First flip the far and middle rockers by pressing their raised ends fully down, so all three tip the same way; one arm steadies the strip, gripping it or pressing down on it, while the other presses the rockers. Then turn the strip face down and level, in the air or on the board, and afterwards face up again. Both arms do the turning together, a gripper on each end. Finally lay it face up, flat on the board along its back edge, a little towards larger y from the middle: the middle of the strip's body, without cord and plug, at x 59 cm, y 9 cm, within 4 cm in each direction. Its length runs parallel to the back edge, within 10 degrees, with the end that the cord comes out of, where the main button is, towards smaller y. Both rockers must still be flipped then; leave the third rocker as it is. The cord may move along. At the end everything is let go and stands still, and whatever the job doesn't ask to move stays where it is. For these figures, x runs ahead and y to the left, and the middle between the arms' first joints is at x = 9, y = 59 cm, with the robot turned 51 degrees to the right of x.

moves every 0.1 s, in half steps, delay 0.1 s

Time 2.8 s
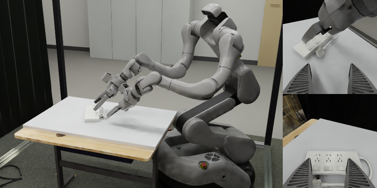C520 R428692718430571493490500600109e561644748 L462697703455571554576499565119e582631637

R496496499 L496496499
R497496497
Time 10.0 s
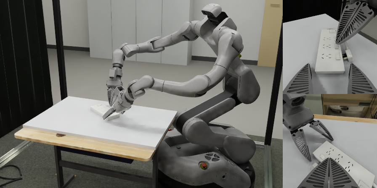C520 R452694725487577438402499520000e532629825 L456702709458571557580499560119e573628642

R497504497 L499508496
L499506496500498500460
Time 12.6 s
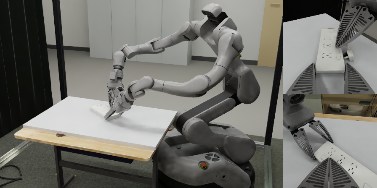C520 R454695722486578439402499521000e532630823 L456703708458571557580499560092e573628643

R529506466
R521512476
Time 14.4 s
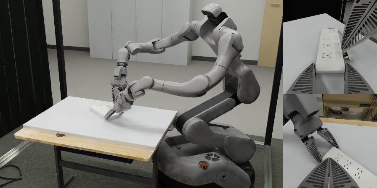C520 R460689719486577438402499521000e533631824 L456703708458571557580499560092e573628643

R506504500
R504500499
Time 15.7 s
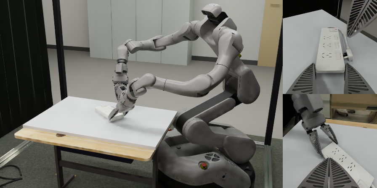C520 R465685724495575435400501509006e535627830 L464701701465575556584498555092e576626637

R512504521493470502540 L567496426497518501490
R511508517491470501540 L571498428500518500490
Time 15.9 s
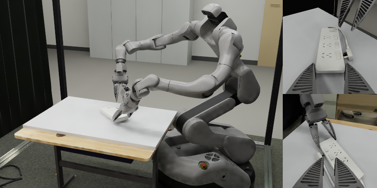C520 R467686727502574433400501498040e535626831 L471701694468575558587499550092e581624632

R514514507491470501540 L571498428502518501490e548466449
R516518502491470501540 L571500428501518503490e545460452
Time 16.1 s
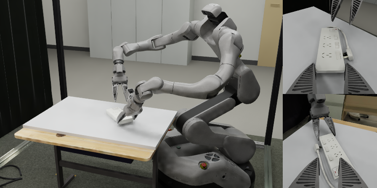C520 R469687729510572432401501488070e534627829 L478701688472575560590498544092e586622627

R515522493493474502525 L558500427499514504490
R513524488493478502511e479500471 L550500439499512502490
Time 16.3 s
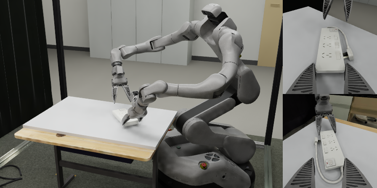C520 R471690730517571431403501477096e532628826 L485701681475575562592499538092e590619623

R513522481496484501500e480496478 L538502459502508501490
R501510479495490502500 L526502469504506501490e510474484
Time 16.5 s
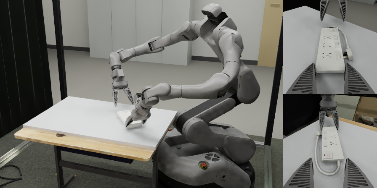C520 R474694729522570432405501470101e531629824 L490702676478574563594499534092e593617621

R504508478496494501500 L514500486e500472487
R504512484 L493492483
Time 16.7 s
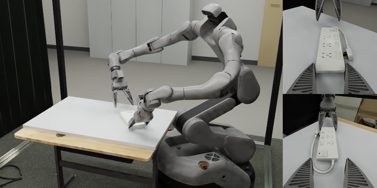C520 R474695727524569431405500467102e530629822 L494703674480573565595498532092e594615620

R501506492e493490502 L492492493
Re494488506 L494494498
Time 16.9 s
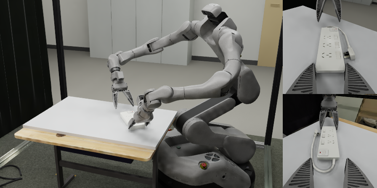C520 R475697726525568431406501467102e529629821 L493703673479574564595498532092e594614619

R488488498 L496496501
R492490497 L496496501
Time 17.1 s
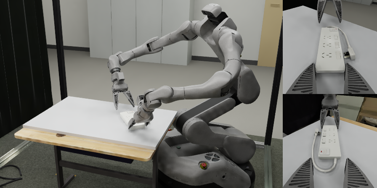C520 R475697726525569432406501466102e529628821 L493703673479574564595499532092e594614619

R495494496 L496496501
R495494496 L497498501
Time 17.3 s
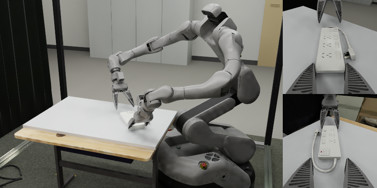C520 R475697726525569432406500466102e529628821 L493702673479574564595499532092e594614619

R497496497
hold
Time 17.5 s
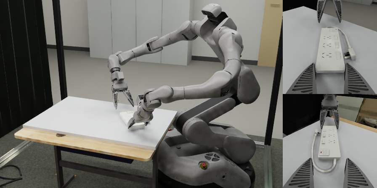C520 R475696726524568431406500467102e529628821 L493702673479573564595499532092e594614619

hold
hold
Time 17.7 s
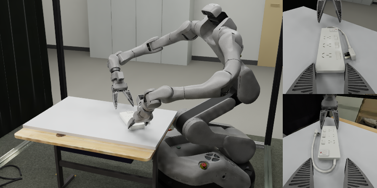C520 R474696725524568431406500467102e529628821 L493702673479573564595499532092e594614619

hold
R503506492
R505510485502500501500
R510516478
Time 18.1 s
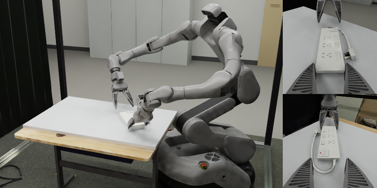C520 R474696724524568431406500467102e529628821 L493702673479573564595499532092e594614619

R511520476504498501500
R513522477e491492495
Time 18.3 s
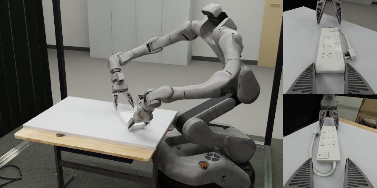C520 R475698722524569431406500467102e529628820 L493702673479573564595499532092e594614619

R510518478e491488497
R497500486
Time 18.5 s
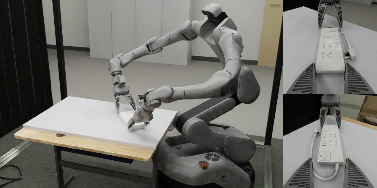C520 R477701720525569432406500466102e528628820 L493702673479573564595499532092e594614619

R500502487
R507508488
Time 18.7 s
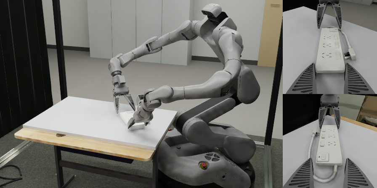C520 R477701719524570432406500466102e528627820 L493702673479573564595499532092e594614619

R506508489
R504512495503500499496
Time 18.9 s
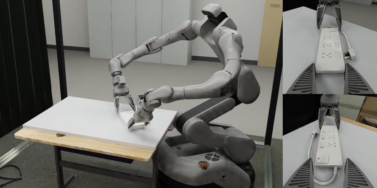C520 R477701717524569432406499466102e528628819 L493702673479573564595499532092e594614619

R503516499e492492497
R500512500e493488502
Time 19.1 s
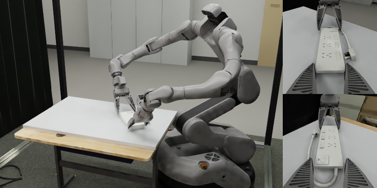C520 R478703717525569432406500466099e527628819 L493702673479573564595499532092e594614619

R494498500
R496502501
